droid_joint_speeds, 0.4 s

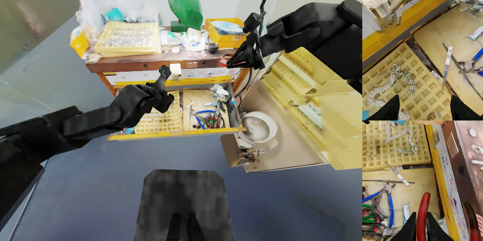R joints -71 49 61 -90 -68 51 48, 588 -150 298, 25 68 -69, 96 -7 28, 10. L joints 44 -39 -69 127 35 39 -62, 524 84 195, 69 -36 -63, -56 -82 -15, 50. Torso joints 140. Base. Camera 219 21 505, 52 1 -85, 2 -100 0

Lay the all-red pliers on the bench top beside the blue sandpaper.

[-0.26, -0.26, 0.04, 0.79, 0.09, 0.71, -0.11, 1.00, 0.00, 0.10, -0.12, -0.22, 0.03, -0.29, 0.24, 0.70, 0.000, 0.000, 0.000, 0.000]
